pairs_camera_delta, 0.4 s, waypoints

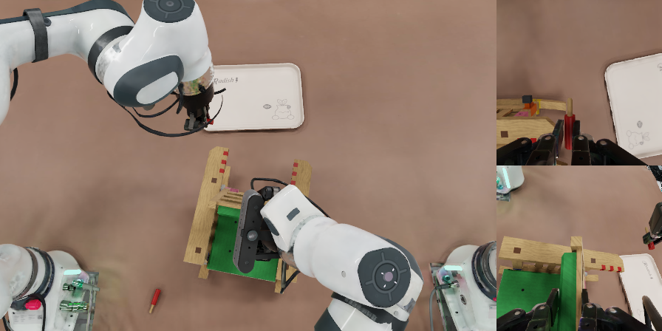R 0 93 757, -45 -11 89, 15 -99 -4, 26. L -97 -103 866, 3 34 94, 20 -92 33, 11. Camera 1034, -2 -35 -94

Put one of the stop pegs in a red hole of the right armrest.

R: position x=+0 y=+0 z=+0 rotation rx=-0.1 ry=+0.0 rz=+0.0 grip=-26 | L: position x=+95 y=+64 z=-1 rotation rx=-0.3 ry=-1.1 rz=+0.2 grip=-11
